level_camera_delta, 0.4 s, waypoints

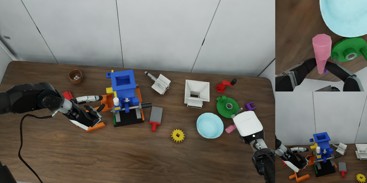R 434 932 295, 34 88 33, -49 -13 86, 13, tips 0 139 178, -5 169 174, -16 123 108, -30 128 112, -51 130 118. L -144 808 349, 69 14 71, 3 98 -22, 38, tips 48 133 169, 45 189 164, 39 129 100, 54 131 101, 76 130 103. Camera 1005, 0 90 44, 100 0 0

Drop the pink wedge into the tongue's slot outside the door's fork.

R366442531500496519487i500500500m500500500 L539474427461503464499t500500500i500500500
